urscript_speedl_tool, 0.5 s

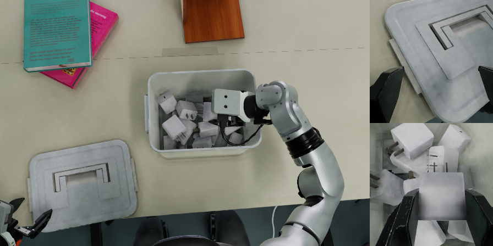R 64 808 260, -70 70 13, 4 -15 99, 41. L -347 874 49, 40 61 69, 92 -22 -33, 78. Camera 918, 0 96 28, 100 0 0

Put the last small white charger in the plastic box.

speedl(in_tool([0.001, -0.001, -0.002, 0.01, 0.00, 0.01]), a=5) # right
rq_move(81) # right
speedl(in_tool([0.000, 0.000, 0.000, 0.00, 0.00, 0.00]), a=5) # left
rq_move(9) # left
